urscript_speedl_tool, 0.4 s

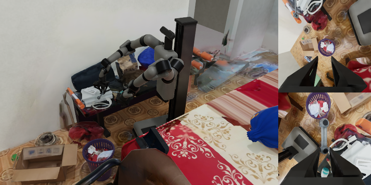R -302 1164 1706, 1 95 -32, -90 14 40, 28. L -148 1109 1452, -39 89 24, 90 42 -8, 39. Camera 1386, 0 56 83, 100 0 0

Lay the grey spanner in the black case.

speedl(in_tool([0.138, -0.215, 0.046, 0.51, 0.21, 0.23]), a=5) # right
rq_move(255) # right
speedl(in_tool([0.001, -0.038, 0.017, 0.26, -0.20, 0.55]), a=5) # left
rq_move(144) # left
